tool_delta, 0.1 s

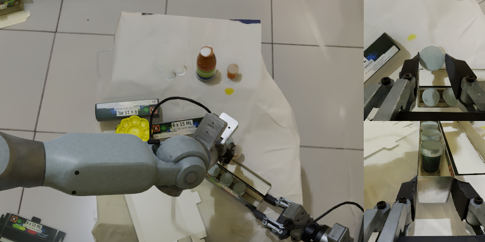R 177 1139 298, -76 33 57, 60 1 80, 36. L 107 1037 417, 36 81 46, 79 0 -61, 30. Camera 1113, 0 91 41, 100 0 0

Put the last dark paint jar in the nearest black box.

R500500500500500500496 L491528493500500500485
